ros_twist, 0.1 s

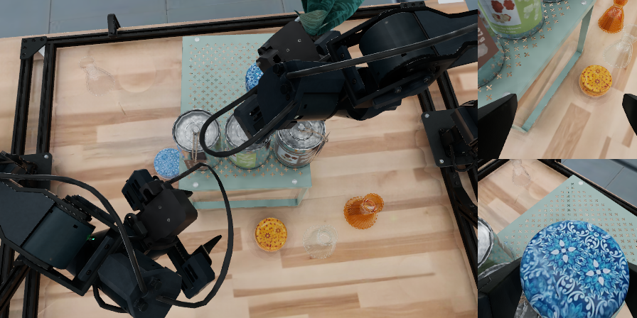R 31 -42 284, 55 44 -71, 63 -78 1, 64. L -140 81 199, 34 -63 -70, -88 -48 0, 79. Camera -263 24 775, 35 -2 -94, -10 -99 -2

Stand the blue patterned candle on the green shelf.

right_twist: {linear: {x: 0.253, y: -0.079, z: -0.098}, angular: {x: -0.02, y: 0.02, z: -0.91}}
right_gripper: {position: 0.022}
left_twist: {linear: {x: -0.092, y: -0.132, z: -0.111}, angular: {x: 0.03, y: -0.08, z: 0.63}}
left_gripper: {position: 0.080}
